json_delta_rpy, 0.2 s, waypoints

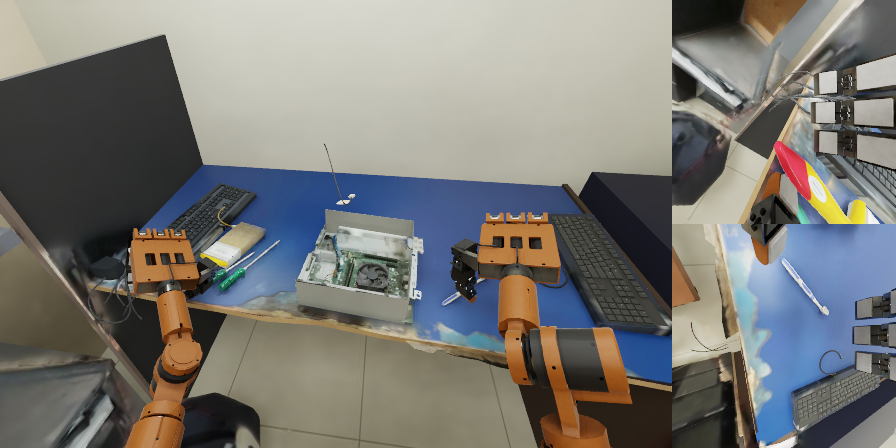R 533 -326 144, -17 -4 -99, -25 97 1, 107, tips -130 -33 146, -217 -156 117, -193 -187 114, -165 -213 102. L 620 403 44, -13 27 -95, 26 94 23, 53, tips -133 58 130, -148 120 129, -121 145 128, -96 169 116. Base. Camera 82 -3 670, 78 0 -62, -1 -100 -1

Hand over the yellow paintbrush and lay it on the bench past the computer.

{"right": {"position": {"x": -0.2, "y": -0.2, "z": 0.1}, "rotation": {"roll": 0.1, "pitch": 0.0, "yaw": -0.1}, "grip": 0.93, "thumb": {"thumb_x": 0.2, "thumb_y": 0.6, "thumb_z": 0.3}, "index": {"index_x": 0.4, "index_y": 0.2, "index_z": 0.3}, "middle": {"middle_x": 0.5, "middle_y": 0.4, "middle_z": 0.4}, "ring": {"ring_x": 0.2, "ring_y": 0.2, "ring_z": 0.2}}, "left": {"position": {"x": 2.8, "y": -1.7, "z": -17.2}, "rotation": {"roll": -0.3, "pitch": 0.5, "yaw": 0.0}, "grip": 0.43, "thumb": {"thumb_x": 0.2, "thumb_y": -0.1, "thumb_z": 0.1}, "index": {"index_x": -0.4, "index_y": 0.3, "index_z": 0.0}, "middle": {"middle_x": -0.7, "middle_y": 0.7, "middle_z": -0.1}, "ring": {"ring_x": -0.8, "ring_y": 0.8, "ring_z": -0.1}}, "base": {"forward": 0.0, "left": 0.0, "turn_left": 0.1}}
